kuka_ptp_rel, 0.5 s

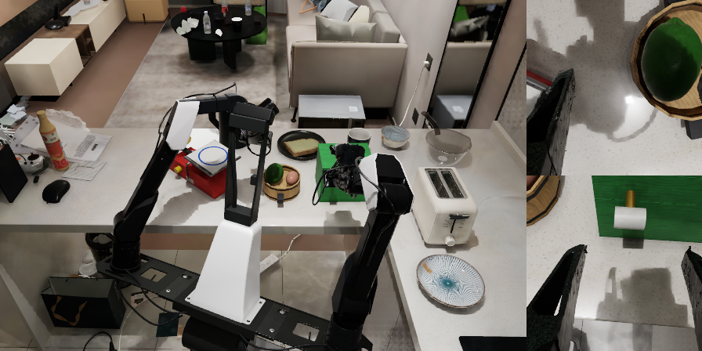R joints 28 77 -44 -18 -8 -7, 378 -187 180, 73 32 -60, 40 -92 1, 54. L joints -48 114 -124 57 42 -38, 431 98 194, 56 7 -82, 12 -99 0, 67. Camera -623 -373 1003, 71 31 -63, 39 -92 -1

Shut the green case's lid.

R: PTP_REL {A1 0.33, A2 -0.88, A3 0.10, A4 0.87, A5 -0.32, A6 0.11}
R: GRIP(54.8)
L: GRIP(67.8)
